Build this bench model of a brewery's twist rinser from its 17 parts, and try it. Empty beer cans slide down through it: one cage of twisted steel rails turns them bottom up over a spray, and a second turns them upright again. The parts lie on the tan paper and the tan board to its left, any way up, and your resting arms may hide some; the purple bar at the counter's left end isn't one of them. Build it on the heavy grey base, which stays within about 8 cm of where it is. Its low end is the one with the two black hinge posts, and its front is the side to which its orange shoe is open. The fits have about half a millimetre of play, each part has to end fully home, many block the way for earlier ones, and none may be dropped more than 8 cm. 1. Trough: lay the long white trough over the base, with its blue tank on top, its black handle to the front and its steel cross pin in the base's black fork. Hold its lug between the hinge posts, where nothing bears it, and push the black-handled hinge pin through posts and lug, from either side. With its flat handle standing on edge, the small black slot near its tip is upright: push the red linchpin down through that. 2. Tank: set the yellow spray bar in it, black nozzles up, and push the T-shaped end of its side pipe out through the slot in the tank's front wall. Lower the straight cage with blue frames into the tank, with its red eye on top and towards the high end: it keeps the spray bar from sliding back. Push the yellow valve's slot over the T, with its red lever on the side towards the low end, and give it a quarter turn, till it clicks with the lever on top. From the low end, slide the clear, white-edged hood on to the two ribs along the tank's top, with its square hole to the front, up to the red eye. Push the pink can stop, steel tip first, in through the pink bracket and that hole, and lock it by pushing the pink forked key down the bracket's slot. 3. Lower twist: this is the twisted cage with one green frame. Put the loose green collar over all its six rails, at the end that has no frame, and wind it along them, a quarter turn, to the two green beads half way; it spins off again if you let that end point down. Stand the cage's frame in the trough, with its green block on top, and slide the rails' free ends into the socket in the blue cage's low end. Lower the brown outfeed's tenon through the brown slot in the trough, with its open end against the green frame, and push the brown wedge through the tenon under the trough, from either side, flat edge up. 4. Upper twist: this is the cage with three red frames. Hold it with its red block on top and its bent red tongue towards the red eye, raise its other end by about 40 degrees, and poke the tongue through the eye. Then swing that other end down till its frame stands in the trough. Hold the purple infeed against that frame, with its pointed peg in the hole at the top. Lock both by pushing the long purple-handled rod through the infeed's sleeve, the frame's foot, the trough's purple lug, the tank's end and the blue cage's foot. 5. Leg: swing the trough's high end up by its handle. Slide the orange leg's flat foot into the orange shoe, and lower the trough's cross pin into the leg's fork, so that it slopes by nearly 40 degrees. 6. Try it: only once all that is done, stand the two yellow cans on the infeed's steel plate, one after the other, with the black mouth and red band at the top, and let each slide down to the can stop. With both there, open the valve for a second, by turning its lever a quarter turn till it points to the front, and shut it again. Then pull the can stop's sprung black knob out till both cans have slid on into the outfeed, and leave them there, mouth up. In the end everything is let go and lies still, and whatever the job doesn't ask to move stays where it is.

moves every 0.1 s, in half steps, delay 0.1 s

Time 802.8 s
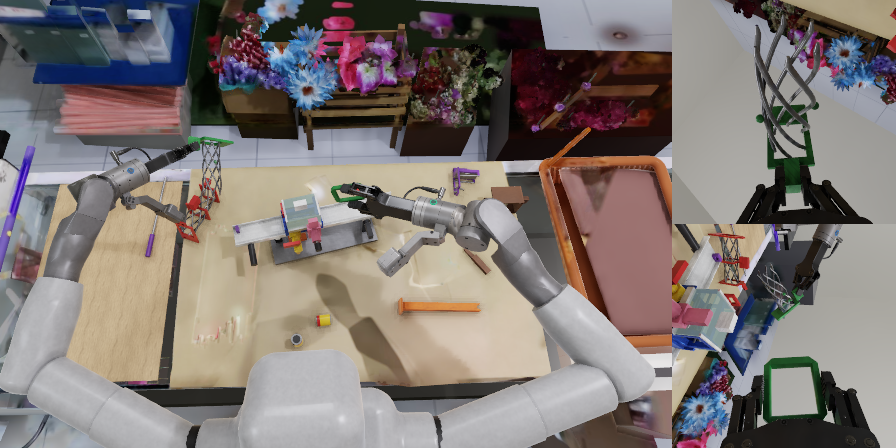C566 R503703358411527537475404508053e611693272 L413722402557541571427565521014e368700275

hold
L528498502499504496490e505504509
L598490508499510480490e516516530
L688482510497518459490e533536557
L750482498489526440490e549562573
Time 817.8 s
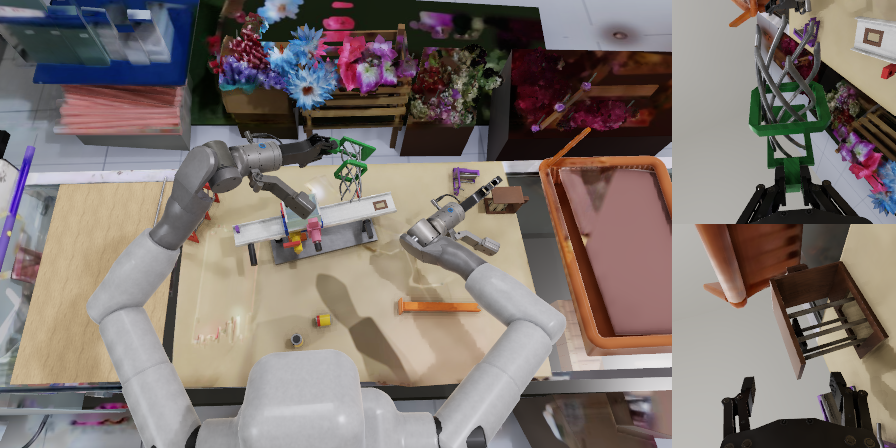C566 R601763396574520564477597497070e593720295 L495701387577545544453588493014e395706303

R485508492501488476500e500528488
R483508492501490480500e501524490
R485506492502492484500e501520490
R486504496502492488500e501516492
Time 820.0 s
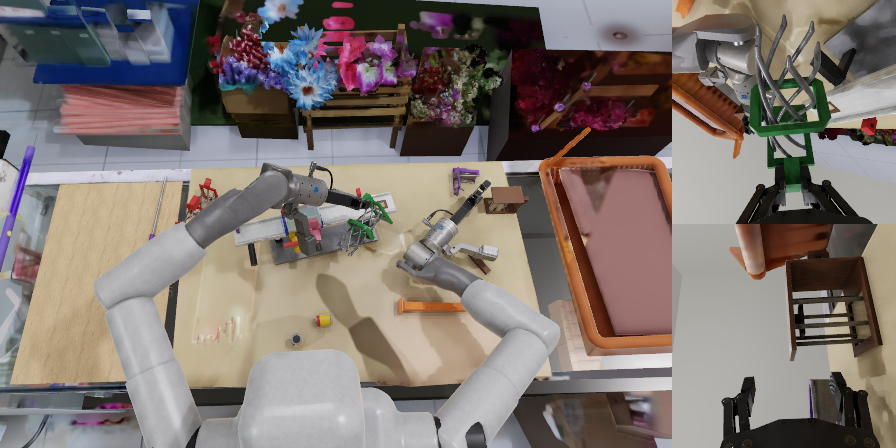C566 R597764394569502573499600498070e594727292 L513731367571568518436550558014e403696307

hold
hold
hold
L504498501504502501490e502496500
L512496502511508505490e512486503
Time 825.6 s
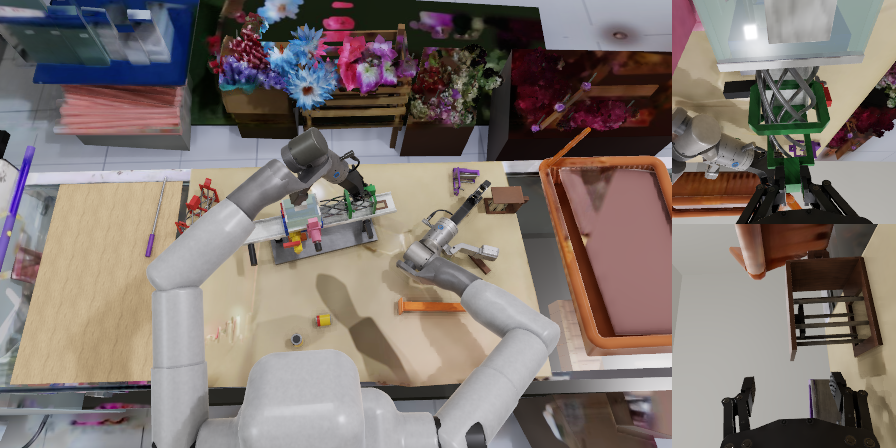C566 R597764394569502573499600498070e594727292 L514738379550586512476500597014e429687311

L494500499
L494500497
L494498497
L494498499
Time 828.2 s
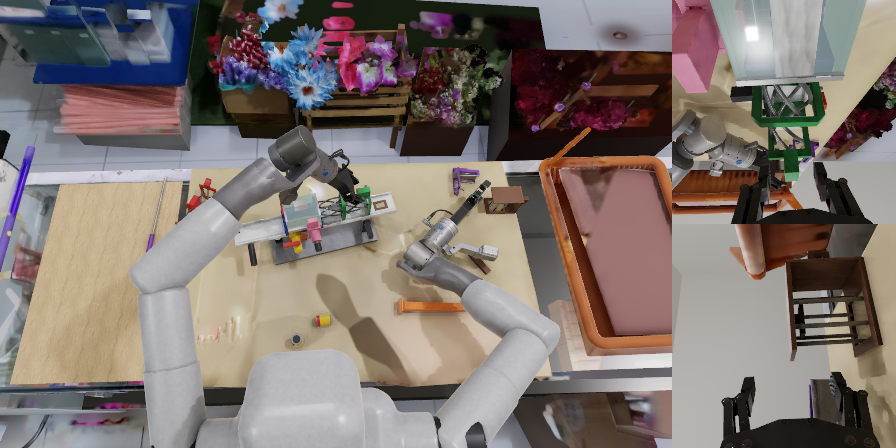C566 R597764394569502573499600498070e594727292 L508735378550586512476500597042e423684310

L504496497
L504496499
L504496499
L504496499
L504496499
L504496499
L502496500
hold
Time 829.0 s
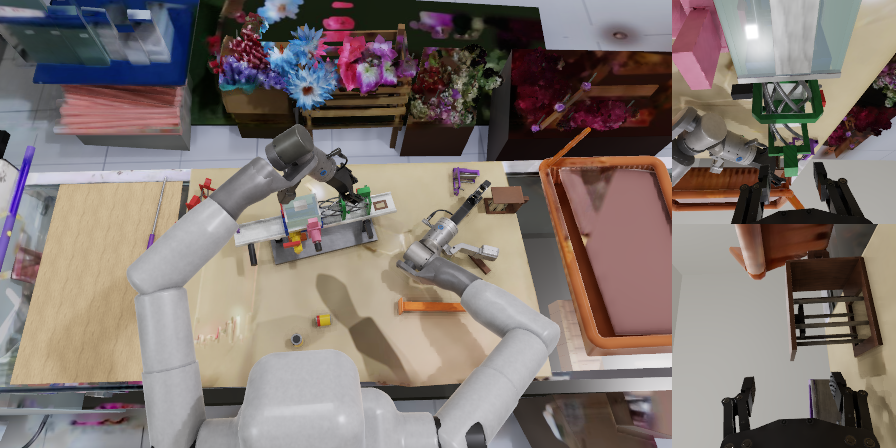C566 R597764394569502573499600498070e594727292 L508734378550586512476501597042e422683310

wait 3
R506502501500502498460
R512502502500502498460
R512502502500502500461
R512502500500502500479
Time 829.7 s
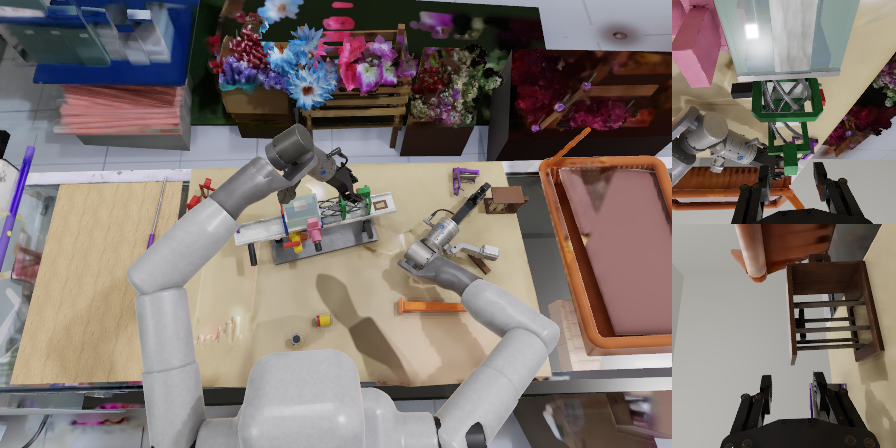C566 R598764395569501572500600498033e594727292 L508733378551585512476501597042e423683310

R512500500500500500491
R512500500
R510500501
R506500501
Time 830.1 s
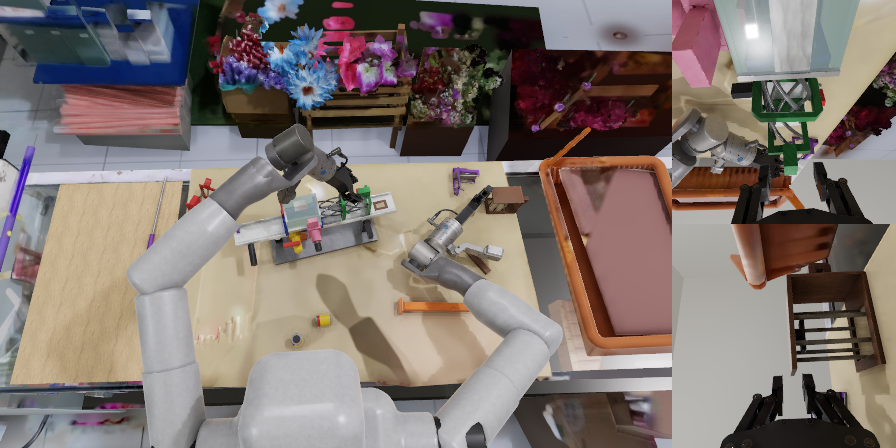C566 R600764395569501572500600498019e594726291 L508733378551585512476501597042e423683310

R506500501
R508500501
R508500501
R508500499
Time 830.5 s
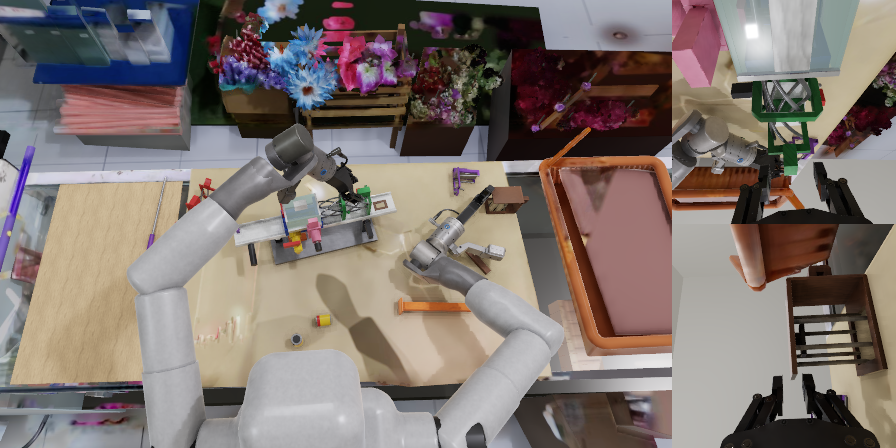C566 R601764395569501572500600498019e595726291 L508733378551585512476500597042e423683310

R508500501
R508500501
R508500501
R506500499
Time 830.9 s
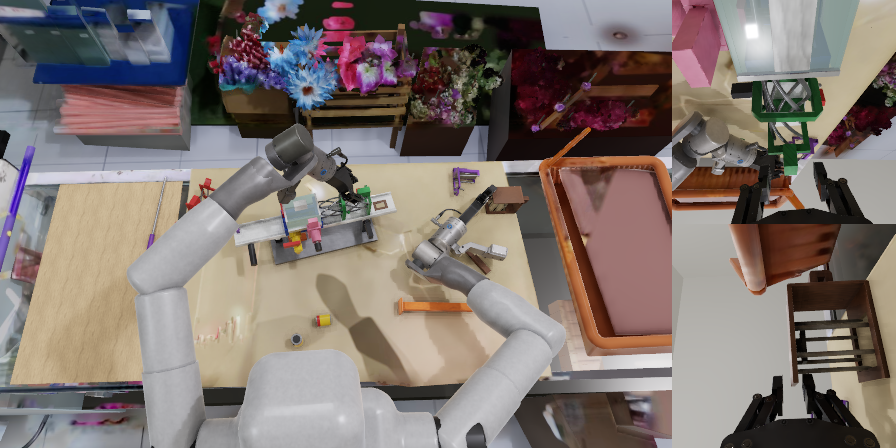C566 R603764395569501572500600498019e595725291 L508733378551585512476500597042e423683310

R506500499
R506500501
R504500501
hold
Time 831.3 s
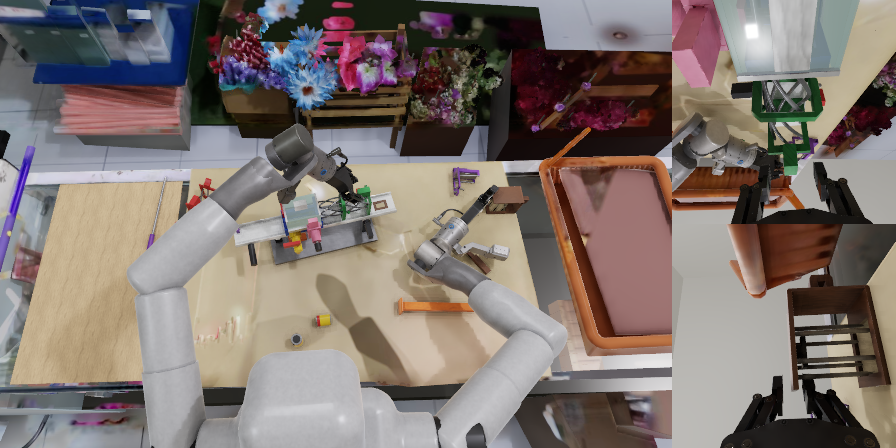C566 R604764395569501572500600498019e596725291 L508733378551585512476500597042e422683310

hold
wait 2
L491496505504500501500e492498499
L467486524510496497500e469494492
L429472547517490492500e436490484
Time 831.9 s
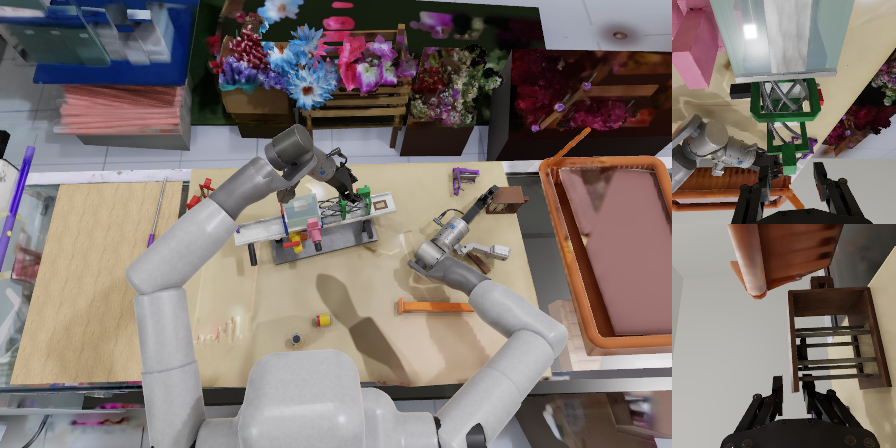C566 R604764395569501572500600498019e596725291 L507733379551585514476498597042e420683309

L393462563524484487500e407490472
L371452566530478484500e386492457
L355444560533474480500e379496440
L349436547533472476500e378502426
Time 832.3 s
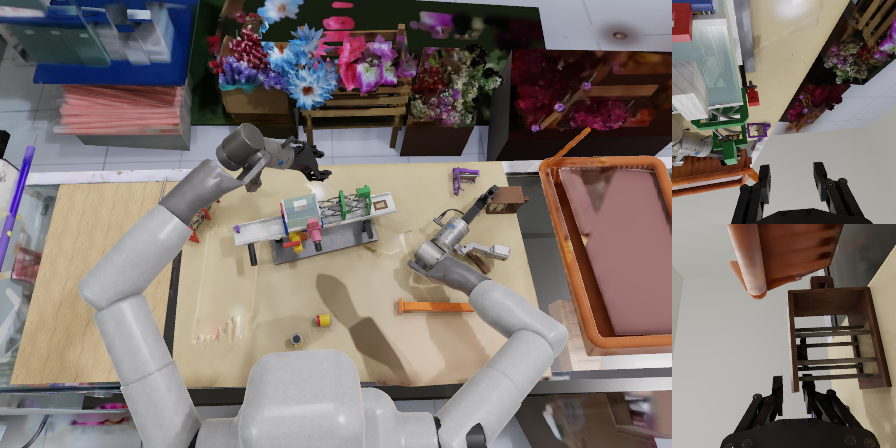C566 R604764395569501572500600498019e596725291 L486723392557574537463483591042e402682302

L344434535532468474500e384508417
L353436518528468473500e396516410
L364442505526470473500e412522412
L386452496521472474500e430524418
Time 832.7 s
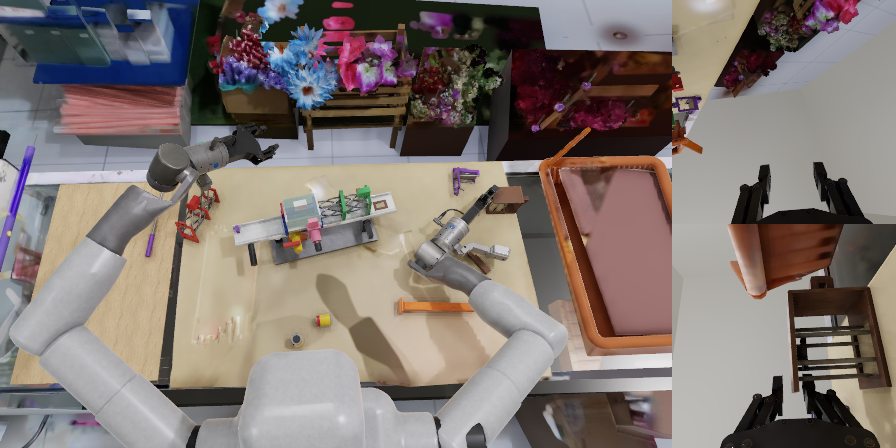C566 R604764395569501572500600498019e596725291 L455708399558550564439473575042e380683286

L412468491515478480500e452520435
L449484491507488489500e473514460
L478498495502494496500e490506485
L496502498
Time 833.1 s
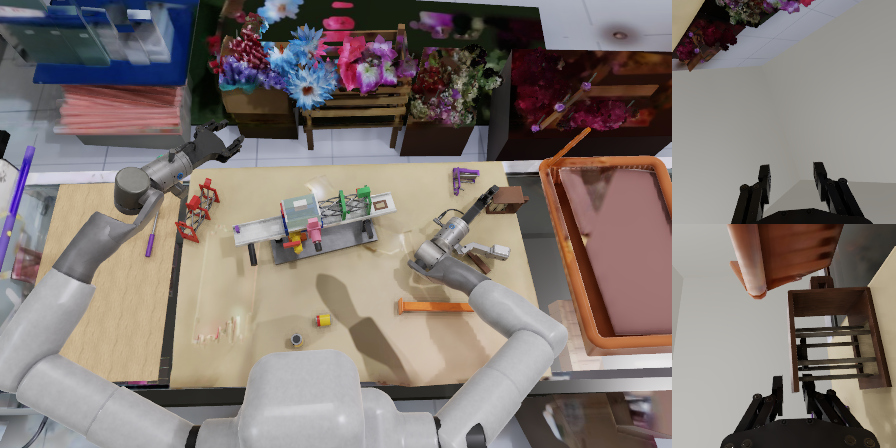C566 R604764395569501572500600498019e596725291 L440702398554537576427475564042e371687275

hold
L498504500
L498504500
hold
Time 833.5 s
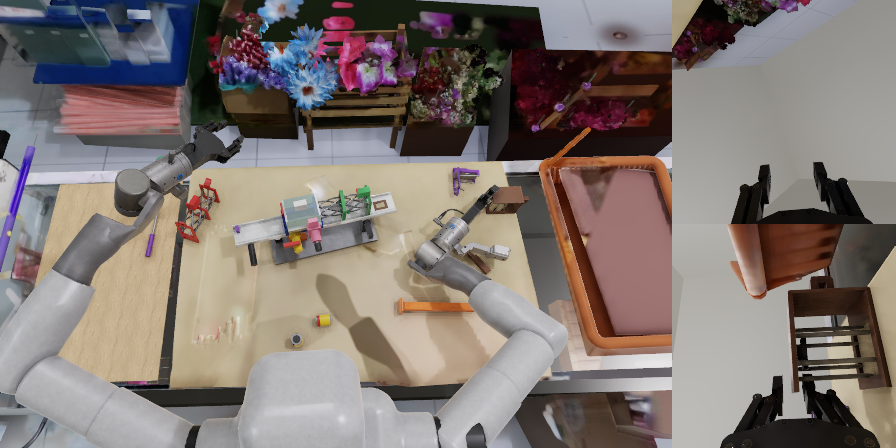C566 R604764395569501572500600498019e596725291 L440702398553536576427475563042e370687274

hold
L476534501496494498500e491512491
L416618493485480490500e472538464
L353720469472462484500e456564430
L327774432464452483500e456574406
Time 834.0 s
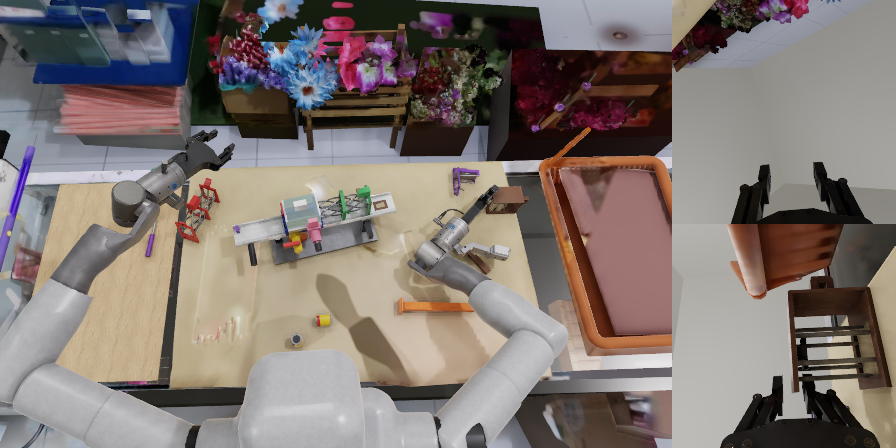C566 R604764395569501572500600498019e596725291 L428716397547538580419482556042e367691269

L404672443477472489500e475542440
L428640434479476491500e485530446
L437610440485476492500e488524450
L457584456486486496500e494516469
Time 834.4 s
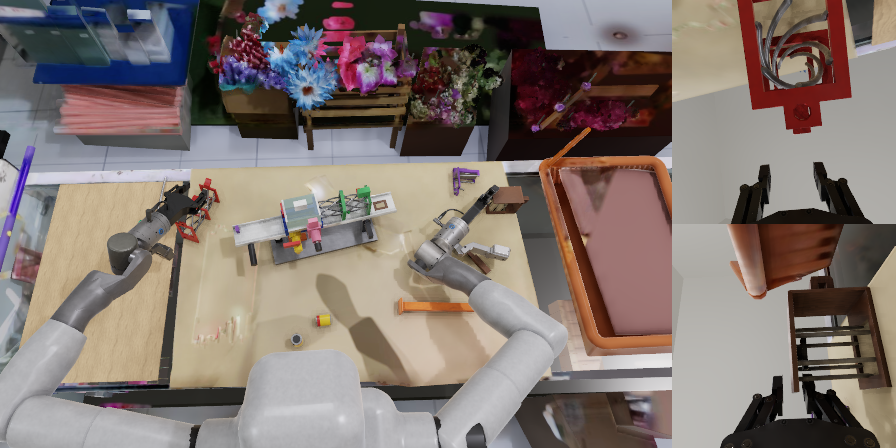C566 R604764395569501572500600498019e596725291 L406752385531548582407497537042e362701256

L499516490
hold
hold
hold
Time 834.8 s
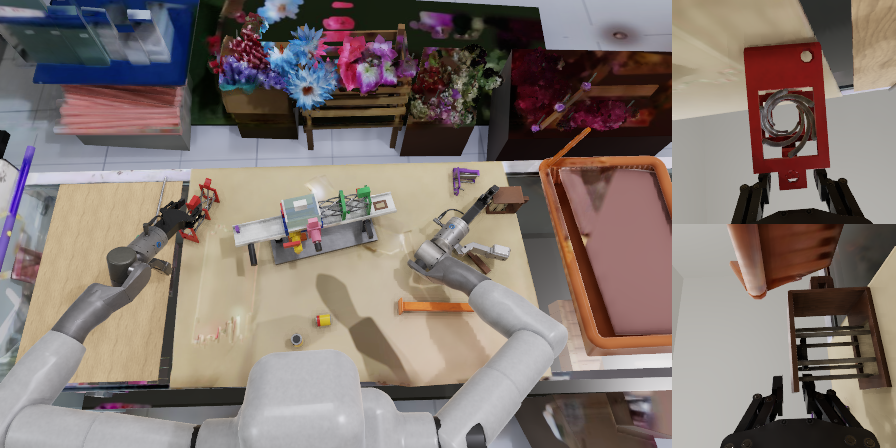C566 R604764395569501572500600498019e596725291 L403758381528550582406499533042e361702253

hold
R500500500500500500482
R500500500500500500482
R500500500500500500492
hold
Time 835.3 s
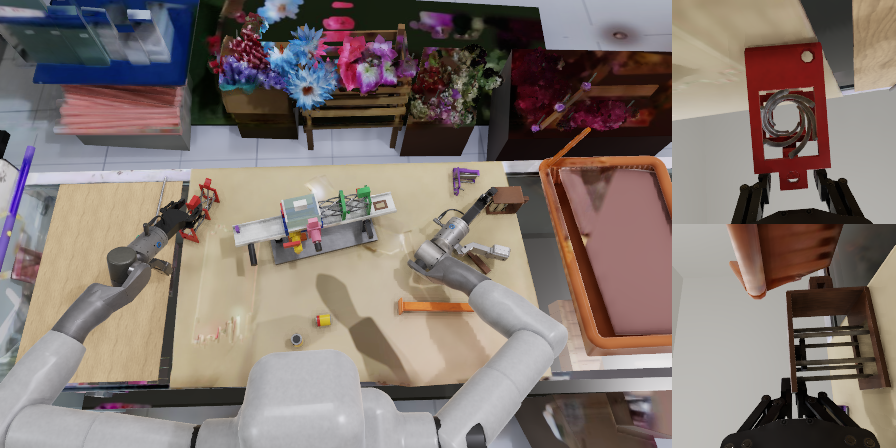C566 R604764395569501572500600498004e596724291 L403758381529550581406499534042e361702253

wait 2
R500466500
R500430500
R499410504
R499410504
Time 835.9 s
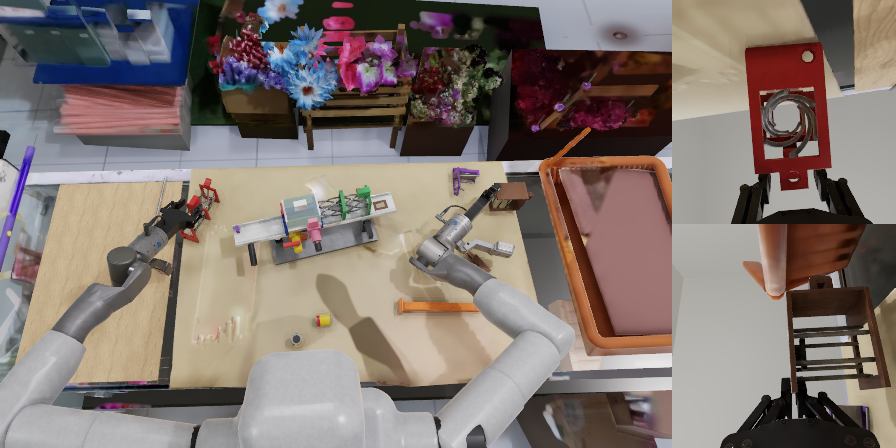C566 R604756394569502572500600497004e598721290 L403758381529550581406499534042e361702253

R498444502
R498474502
hold
hold
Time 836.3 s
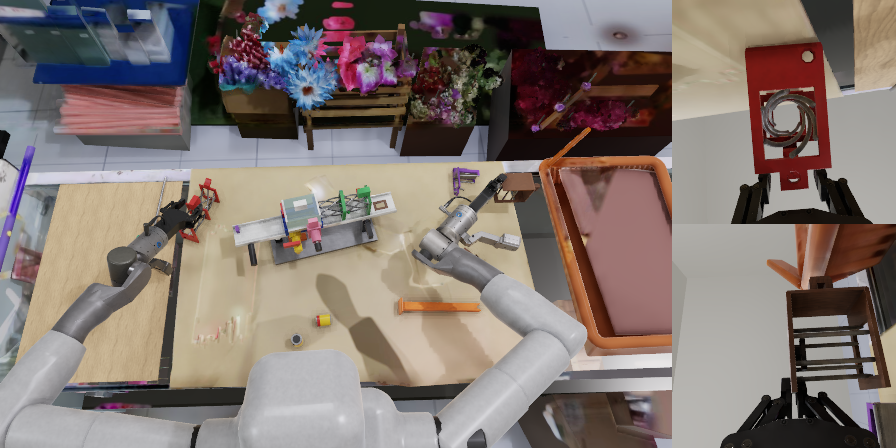C566 R604747395569501572500600498004e600715289 L403758381529550581406499534042e361702253

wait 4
R498502500499500506497e500498500
R490506501497500522497e504490497
R476506501498500544497e509484493
R451498504500496563497e513476490
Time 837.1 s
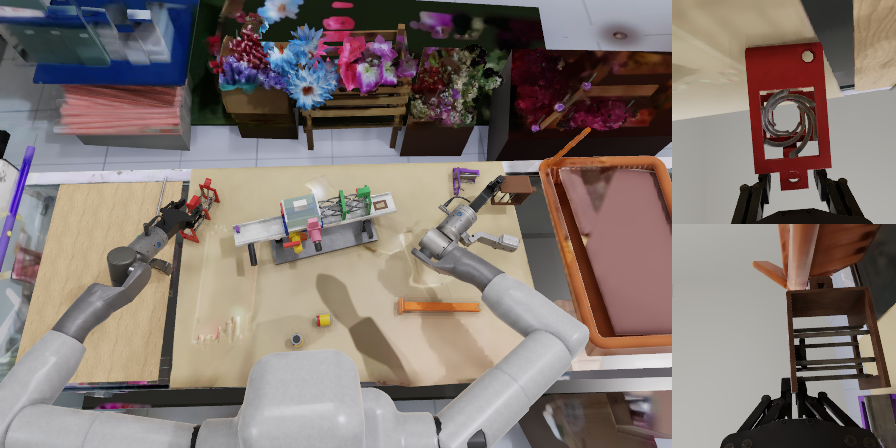C566 R603749394569512572488599496004e601714289 L403758381529550581406499534042e361702253

R421486504499490572497e516472484
R389466500500484579497e519470480
R362446493502478579497e519468478
R347426485503472575497e517470478
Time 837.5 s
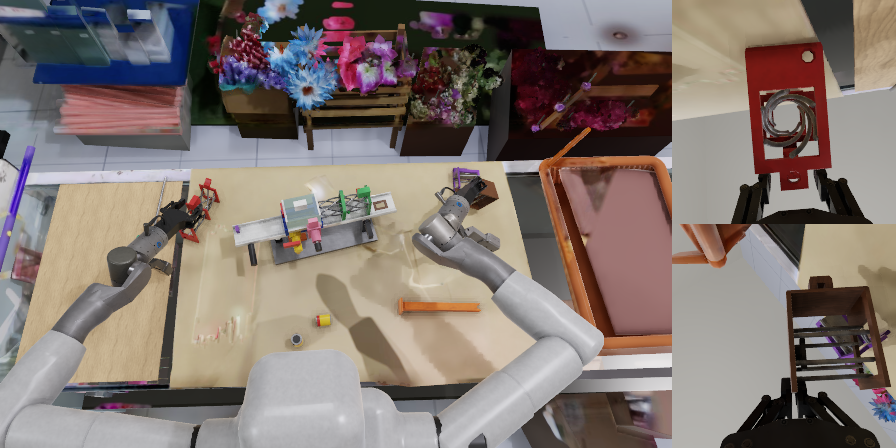C566 R584748394546547575438578489004e604709285 L403758381529550581406499534042e361702253

R346414474504470567497e515474478
R365410467505472553497e513480479
R395424469503476539497e510484483
R436450478503484523497e505490491
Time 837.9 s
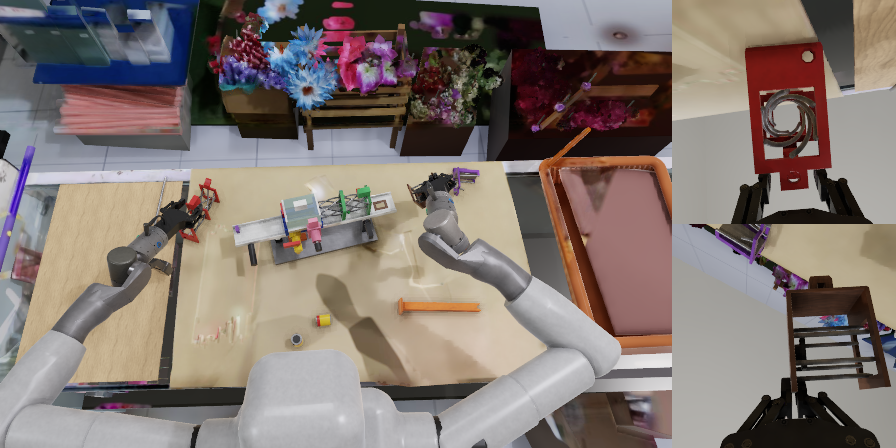C566 R554734387505559580414543473004e607704281 L403758381529550581406499534042e361702253

R477474493503494508497e502496496
R496494499
hold
hold
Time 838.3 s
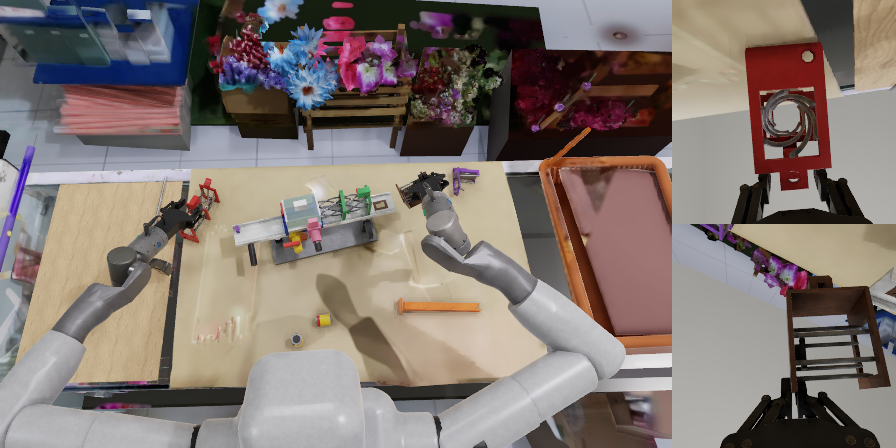C566 R549729385497559581413538470004e608703280 L403758381529550581406499534042e361702253

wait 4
R494502501498502504497e498500504
R481510506492504515497e492500513
R463516509484506528497e487498523
R454520510477508535497e482496530
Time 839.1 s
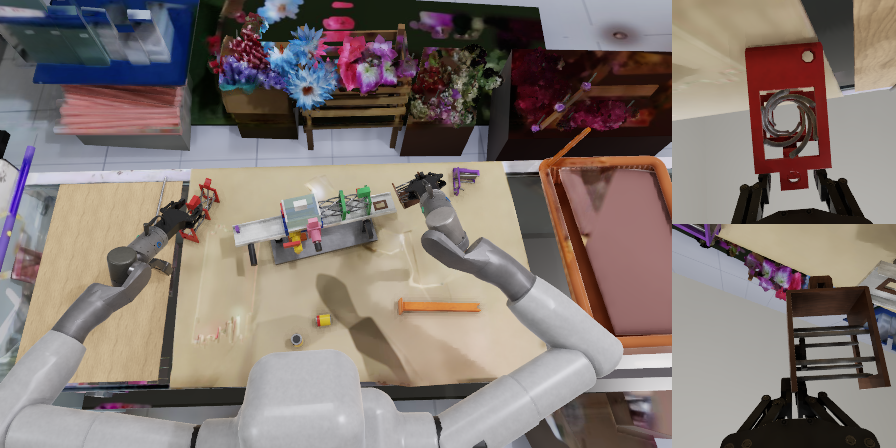C566 R546731386494562578409529470004e607703282 L403758381529550581406499534042e361702253

R452516512477510537497e480496532
R460510511482510532497e483496526
R473506507488506519497e488496517
R490504503495502505497e495498507
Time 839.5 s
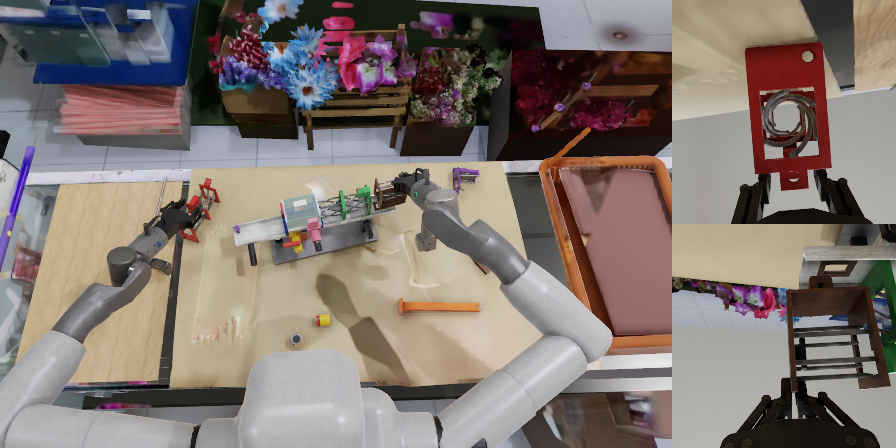C566 R537734388482570569404501473004e603702287 L403758381529550581406499534042e361702253

hold
hold
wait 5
R494504499
R488508498500504500497
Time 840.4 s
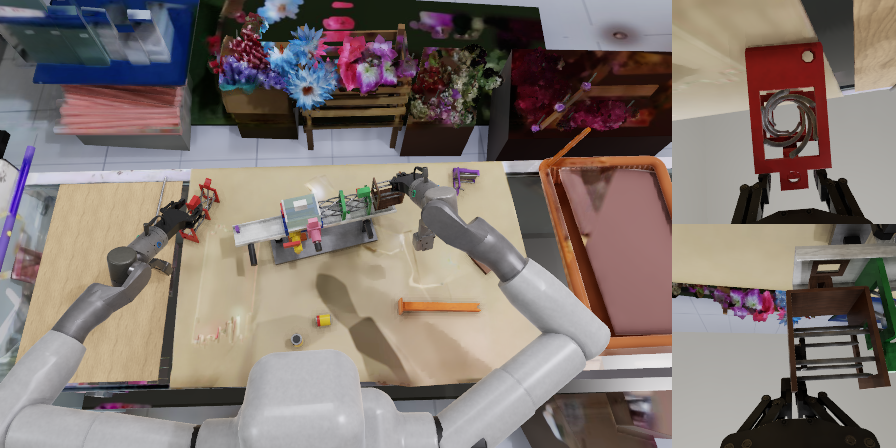C566 R536734388481571568403500474004e603702288 L403758381529550581406499534042e361702253

R484512498
R486512496
R494510497
R496510498
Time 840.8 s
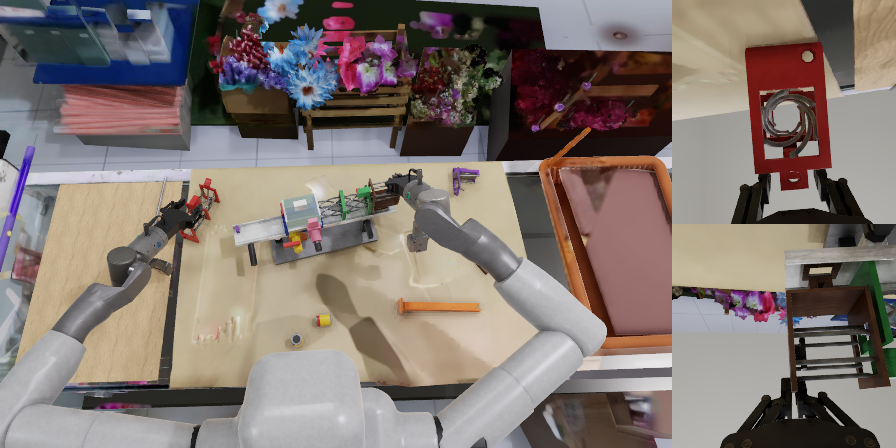C566 R534736388483571569403500476004e602702289 L403758381529550581406499534042e361702253

R498510500
R498510500
R498510500
R498510498
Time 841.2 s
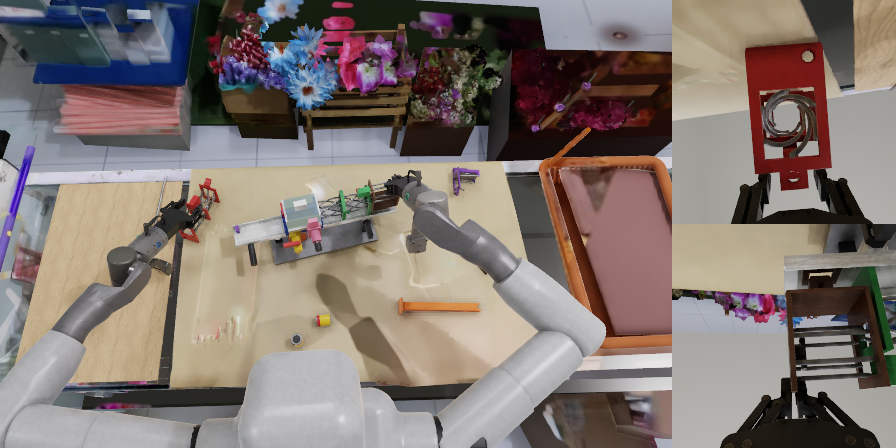C566 R533737388483571569403500476004e602703289 L403758381529550581406499534042e361702253

R498512498
R500512500
R500514500
R502512500
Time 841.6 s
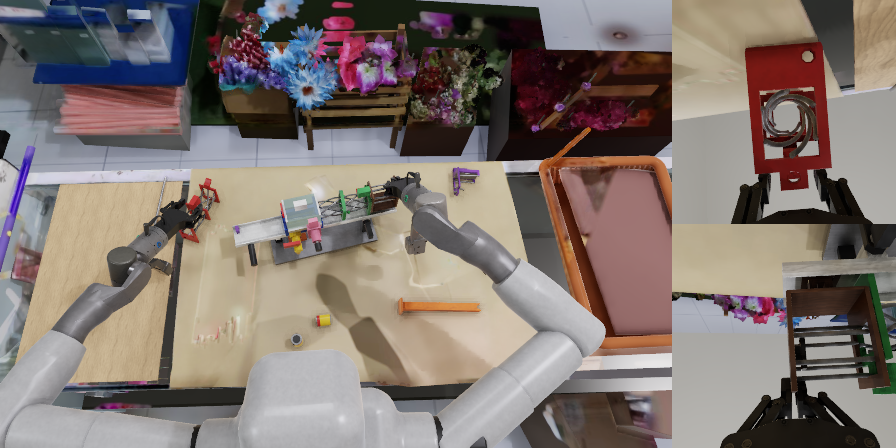C566 R533739388483571569403500476004e602703289 L403758381529550581406499534042e361702253

R502510498
R500508498
R500510500
R500510500
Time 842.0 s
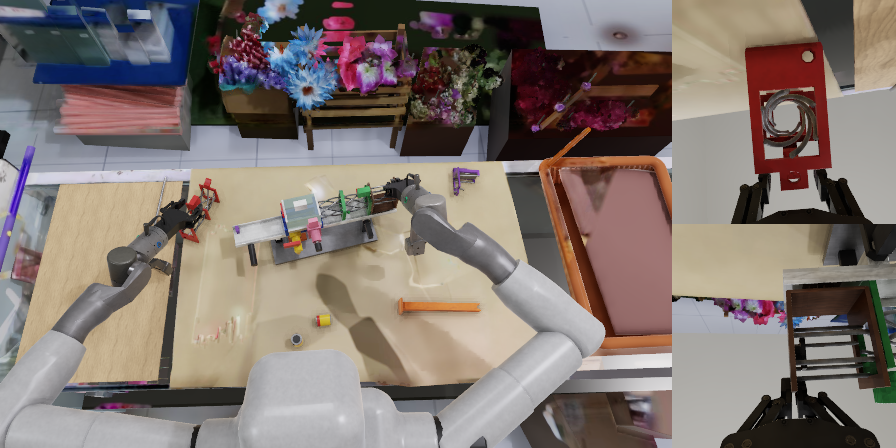C566 R533740388483570569403500476004e602704289 L403758381529550581406499534042e361702253

R500510500
R500508500
R500508498
R500510498
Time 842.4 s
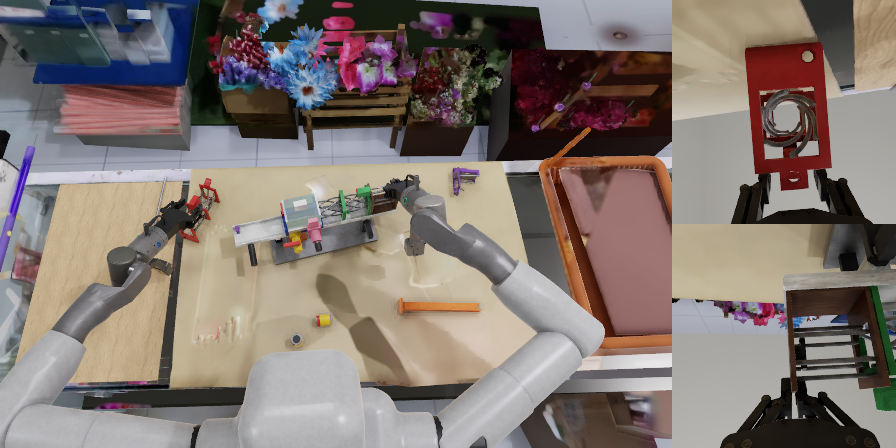C566 R533742388483571569403500476004e602704289 L403758381529550581406499534042e361702253

R500510500
R502508500
R502508500
R502508498
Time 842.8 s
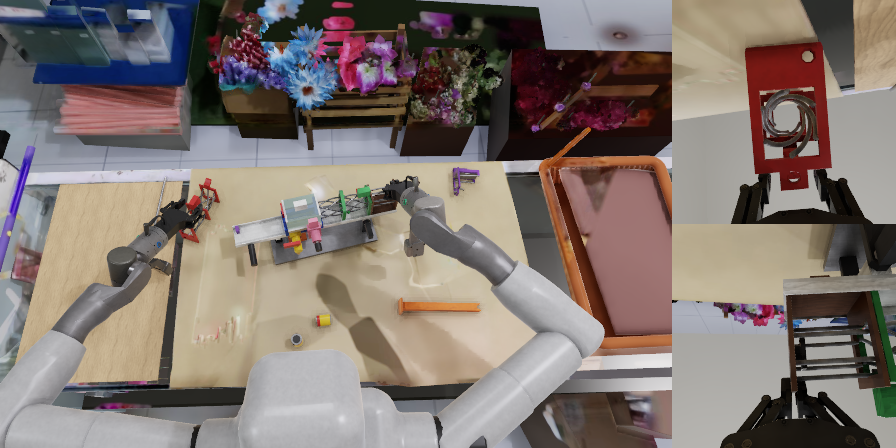C566 R533743388483570569403500475004e602705289 L403758381529550581406499534042e361702253

R502508498
R500506500
R500506500
R500504498
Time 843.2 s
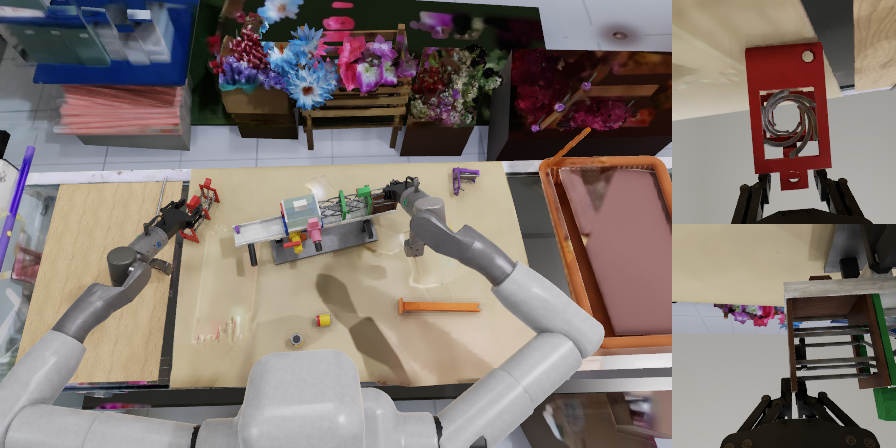C566 R533743388483570569403500476004e602705289 L403758381529550581406499534042e361702253

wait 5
R500502500498502500520
R500502500498502500520
R500500502500500500515
hold
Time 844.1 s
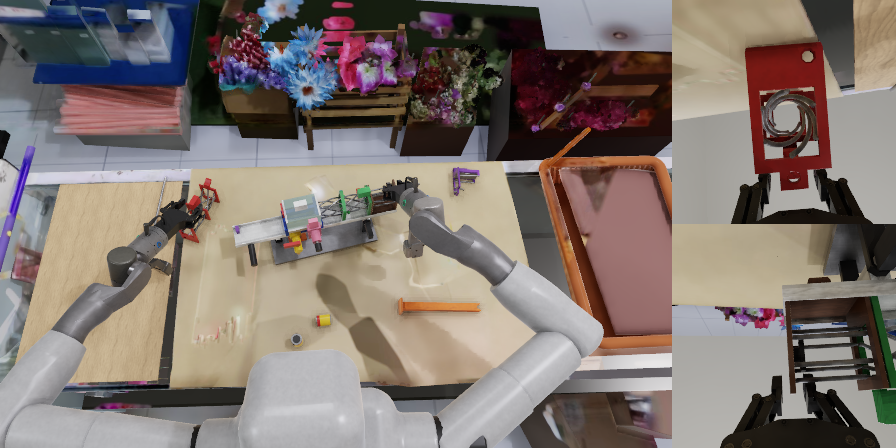C566 R533744387483571568403499476021e602705289 L403758381529550581406499534042e361702253

hold
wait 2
R502470500
R502438500502498500500
R499446506
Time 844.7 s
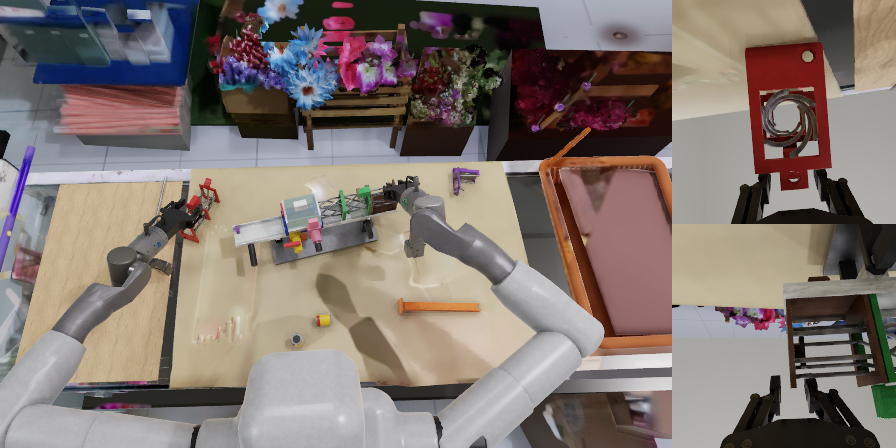C566 R533741387483572568403499476023e602704289 L403758381529550581406499534042e361702253

R499478504
hold
hold
R502498498500502502500e500496498
R515498496497510508500e507492491
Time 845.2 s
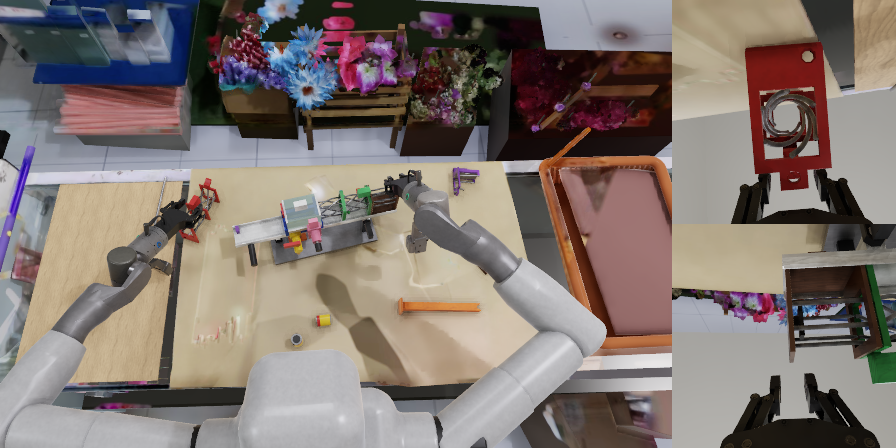C566 R533737387482570569403499476023e602702289 L403758381529550581406499534042e361702253

R531498494494520515500e515486478
R548498490493528523500e525482465
R565500484490536531500e530480453
R581504478487546537500e533480444
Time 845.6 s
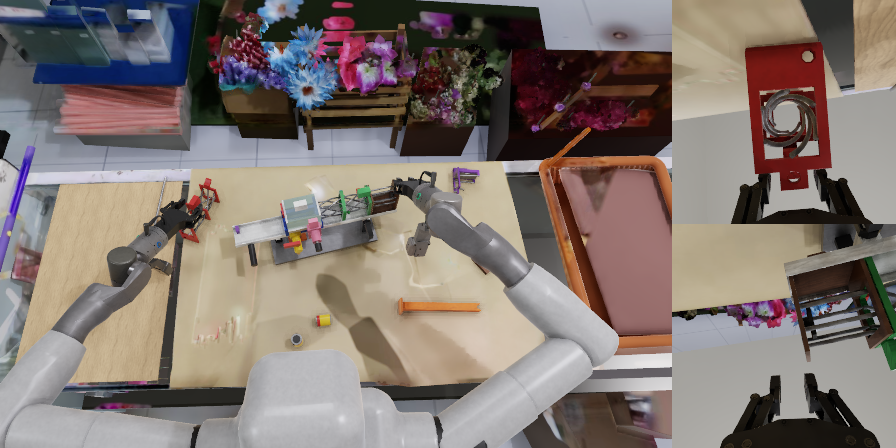C566 R540737385483572567402483492023e606700284 L403758381529550581406499534042e361702253

R590508471485554540500e532482436
R596514462481558542500e531488431
R595520454478562546500e527494429
R588526445478564548500e525500427
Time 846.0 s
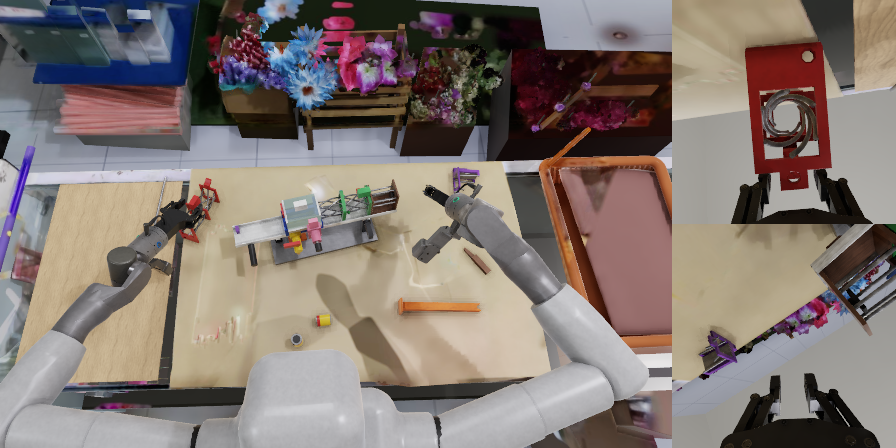C566 R558740378486576563417456535023e612697271 L403758381529550581406499534042e361702253

R577532437476562545500e521506430
R561534435474558545500e516512436
R544534439477550541500e511514445
R531530447480540534500e508514455
